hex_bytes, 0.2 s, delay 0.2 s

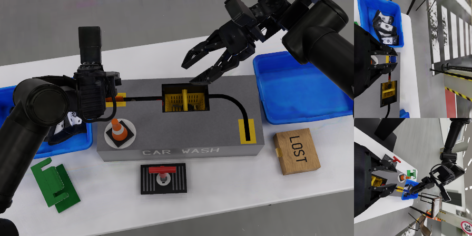R 33 801 428, -78 53 -34, -40 0 92, 42. L -182 859 449, -4 82 57, 100 1 5, 24. Camera 1118, 0 93 36, 100 0 0

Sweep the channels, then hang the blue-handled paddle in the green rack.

8008008008008008009667D27FE83D800800800FFF
